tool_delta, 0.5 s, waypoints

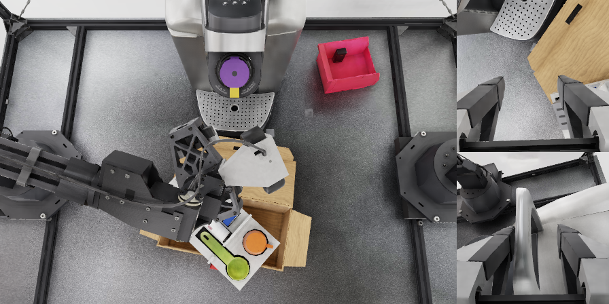R 14 412 439, -94 33 -6, 3 25 97, 33. L -34 572 163, 12 81 58, 42 49 -76, 43. Camera 815, -2 96 27, 100 2 0

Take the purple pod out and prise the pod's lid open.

R500500500500500500499 L534481489525524436499
